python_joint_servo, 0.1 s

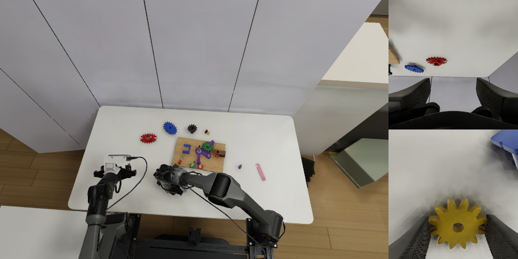R joints 71 139 -103 -4 60 102, 180 122 13, 1 -1 -100, -55 -84 0, 53. L joints 11 43 -24 -5 33 9, 220 325 185, 68 5 -73, -6 100 1, 69. Camera -95 6 1091, 49 0 -87, 3 -100 1
right.servo_j([1.244, 2.421, -1.795, -0.073, 1.046, 1.788])
right.gripper.move(0.053)
left.servo_j([0.185, 0.743, -0.416, -0.091, 0.579, 0.152])
left.gripper.move(0.069)

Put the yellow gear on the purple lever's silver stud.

right.servo_j([1.239, 2.358, -1.817, -0.073, 1.132, 1.733])
right.gripper.move(0.012)
